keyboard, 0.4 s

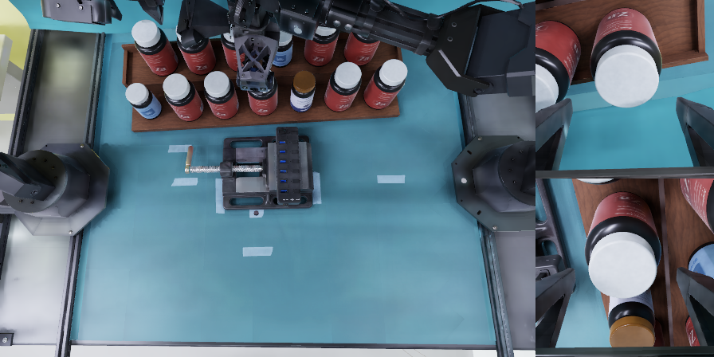R -30 530 329, 0 100 0, 9 0 100, 70. L -245 472 405, 1 100 1, -99 1 14, 70. Camera 676, -3 97 22, 100 3 0

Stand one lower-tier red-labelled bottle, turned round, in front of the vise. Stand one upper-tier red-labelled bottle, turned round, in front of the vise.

R> f7 L> f11
